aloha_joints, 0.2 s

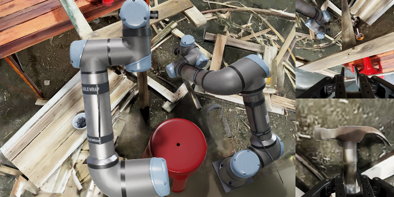R joints -80 -133 -90 -54 92 14, 650 -315 36, -14 1 -99, -8 -100 0, 31. L joints -106 -100 -41 -89 87 -177, 564 -10 800, 60 -22 -76, 35 94 0, 26. Camera -109 200 1606, 40 -14 -91, -34 -94 0
[-1.850, -1.749, -0.717, -1.548, 1.517, -3.082, 0.29, -1.397, -2.329, -1.578, -0.943, 1.609, 0.250, 0.35]

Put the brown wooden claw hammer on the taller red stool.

[-1.845, -1.765, -0.597, -1.653, 1.513, -3.079, 0.29, -1.382, -2.196, -1.649, -0.933, 1.590, 0.267, 0.00]
